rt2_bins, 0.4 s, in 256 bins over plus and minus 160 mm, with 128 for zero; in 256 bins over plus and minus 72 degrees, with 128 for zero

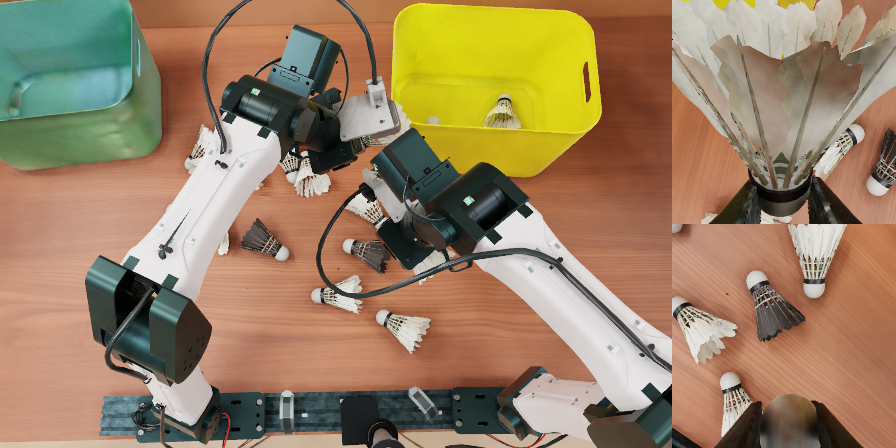R 242 -67 199, 20 14 -97, 63 -77 2, 21. L 379 -3 216, 22 -50 -83, -97 -20 -14, 21. Camera 23 26 908, 32 0 -95, -2 -100 -1

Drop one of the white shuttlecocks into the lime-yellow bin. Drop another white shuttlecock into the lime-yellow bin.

0 192 79 167 137 114 99 199 160 99 160 114 121 150 201
